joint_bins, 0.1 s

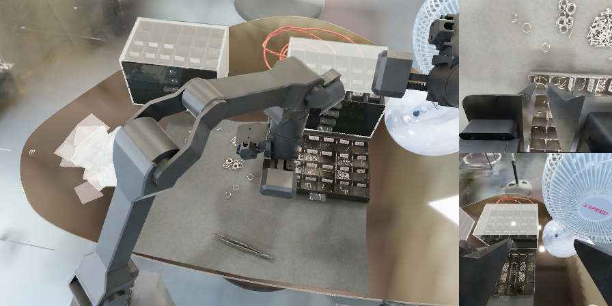R joints 0 70 74 -44 0 0, 356 -232 276, 77 -1 -64, -1 -100 0, 85. L joints -42 120 95 -68 0 -132, 290 -29 48, -3 3 -100, 100 1 -3, 13. Camera -119 -1 702, 55 9 -83, 16 -99 0

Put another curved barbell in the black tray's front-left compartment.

128 128 128 128 128 128 252 128 129 124 133 128 128 27
